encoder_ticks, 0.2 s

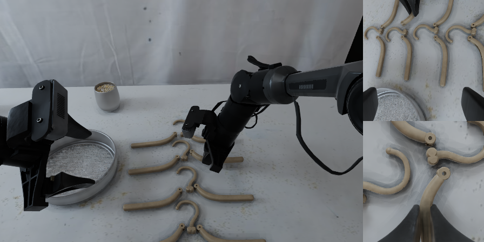R joints 22 124 -86 19 48 -69, 404 -85 32, 9 28 -96, 98 -21 3, 12. L joints -12 69 -43 -48 43 103, 271 139 189, 40 -55 -73, -92 -21 -34, 79. Camera 2 -16 485, 77 -1 -64, -2 -100 -1
2300,3462,1074,2268,2593,1260,12,1911,2837,1560,1507,2541,3221,79

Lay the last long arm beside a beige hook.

2305,3480,1063,2265,2593,1264,0,1911,2837,1560,1507,2541,3221,80
